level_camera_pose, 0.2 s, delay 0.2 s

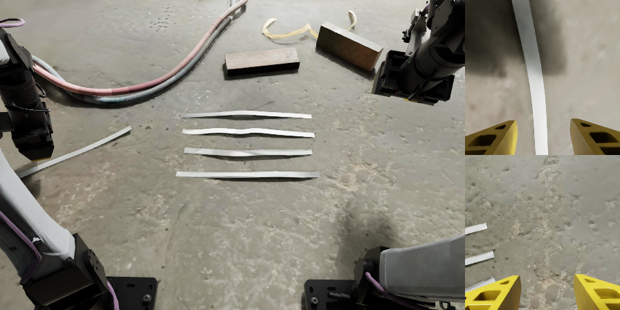R 302 380 402, 14 87 47, 95 0 -30, 39. L -433 513 375, -24 96 -14, -47 1 88, 39. Camera 564, -1 82 57, 100 1 0
R576595350514587547595500470039 L392628344476596486453501588039

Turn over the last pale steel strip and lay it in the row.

R575595350514587546595500470040 L390626341472594482449501586040
